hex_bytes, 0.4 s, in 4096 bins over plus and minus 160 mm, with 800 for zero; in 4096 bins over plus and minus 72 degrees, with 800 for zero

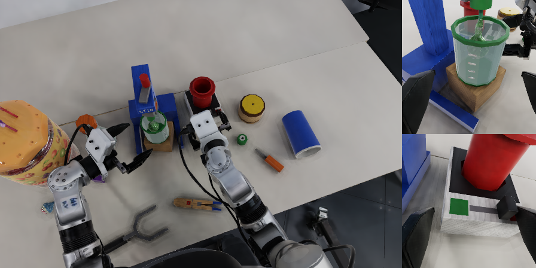R 10 642 321, -20 40 90, 91 -26 32, 73. L -150 582 239, 72 24 65, 67 0 -74, 80. Camera 680, 0 92 40, 100 0 0

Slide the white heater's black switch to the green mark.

8187A67F57BA81674566B800800800800800800007
